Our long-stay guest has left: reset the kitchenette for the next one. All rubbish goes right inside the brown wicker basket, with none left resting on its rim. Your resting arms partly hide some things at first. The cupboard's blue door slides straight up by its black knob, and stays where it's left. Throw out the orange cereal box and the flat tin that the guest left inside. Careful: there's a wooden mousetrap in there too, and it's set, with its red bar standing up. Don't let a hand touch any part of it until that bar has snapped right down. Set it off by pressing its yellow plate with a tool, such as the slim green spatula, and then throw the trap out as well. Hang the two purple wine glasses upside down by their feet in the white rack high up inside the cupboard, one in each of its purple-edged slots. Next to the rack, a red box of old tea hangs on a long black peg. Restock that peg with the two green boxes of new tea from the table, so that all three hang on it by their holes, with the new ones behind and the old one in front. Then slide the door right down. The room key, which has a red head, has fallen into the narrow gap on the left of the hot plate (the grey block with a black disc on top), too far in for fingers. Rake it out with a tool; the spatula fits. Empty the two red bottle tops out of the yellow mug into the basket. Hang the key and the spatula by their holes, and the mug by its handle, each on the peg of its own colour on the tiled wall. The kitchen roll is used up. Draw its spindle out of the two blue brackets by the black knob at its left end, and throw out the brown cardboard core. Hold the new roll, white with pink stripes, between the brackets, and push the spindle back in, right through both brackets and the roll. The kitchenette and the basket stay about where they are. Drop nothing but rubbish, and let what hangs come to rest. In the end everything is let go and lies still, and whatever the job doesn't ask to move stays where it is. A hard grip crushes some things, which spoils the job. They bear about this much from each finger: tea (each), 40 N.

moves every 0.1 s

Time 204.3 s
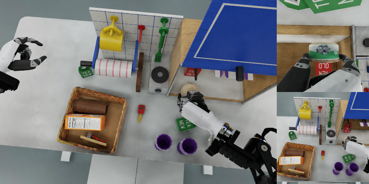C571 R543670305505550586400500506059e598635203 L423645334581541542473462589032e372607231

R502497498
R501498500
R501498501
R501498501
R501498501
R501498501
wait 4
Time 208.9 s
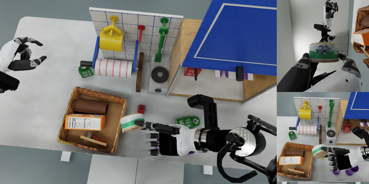C571 R496637274404489526490599502059e602597232 L423645334581541542473462589032e372607231

R487497503515489492490
R487500502514489492490
R487500502514489492490e485479517
R487500503514489492490e484475517
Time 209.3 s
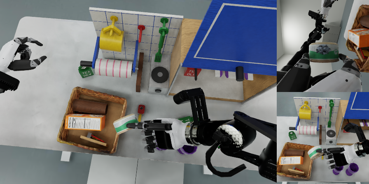C571 R493639274401497511499599517059e598593238 L423645334581541542473462589032e372607231

R487496506517488492490
R488500505516488492490
R488503504514489492490
R488503504514489492490e479478513
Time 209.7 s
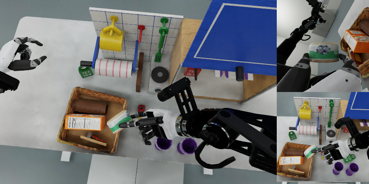C571 R488640276401511493507591540059e590586244 L423645334581541542473462589032e372607231

R489504505514488491490e478475512
R488500508516488491490
R489505507515489491490
R489508506514489492490
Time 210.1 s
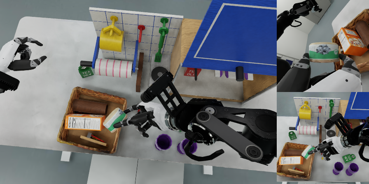C571 R485643279405526481510580560059e582579248 L423645334581541542473462589032e372607231

R490509507514489492490e475482508
R490509508515489492490e473480507
R489506509516488492490
R490511509515489492490
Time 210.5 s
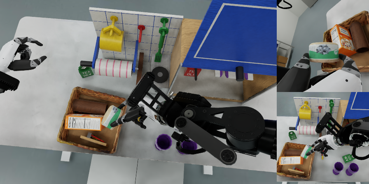C571 R482648282413543474509564576059e573574251 L423645334581541542473462589032e372607231

R492515510515490492490
R493514509513491493490
R495509506508494496490
R496507505507495497490e487496502
